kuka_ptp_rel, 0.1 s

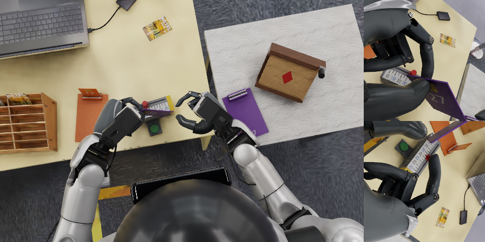R joints -2 -4 24 -97 6 4 6, 351 -58 227, 12 97 -21, 99 -14 -6, 22, tips 48 114 102, 42 137 120, 16 103 60, 2 115 66, -20 114 63. L joints -7 0 -26 -99 -25 -15 16, 362 33 239, -3 -85 -52, -100 4 0, 0, tips 58 -132 90, 44 -135 104, 21 -111 51, 1 -118 56, -19 -119 55. Camera 153 -28 1260, 16 -3 -99, -19 -98 0

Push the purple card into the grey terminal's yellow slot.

R: PTP_REL {A1 -0.48, A2 1.30, A3 0.96, A4 1.63, A5 1.24, A6 -0.92, A7 -0.91}
R: GRIP(26.0)
L: PTP_REL {A1 -0.02, A2 -0.01, A3 -0.02, A4 0.01, A5 -0.05, A6 0.01, A7 -0.02}
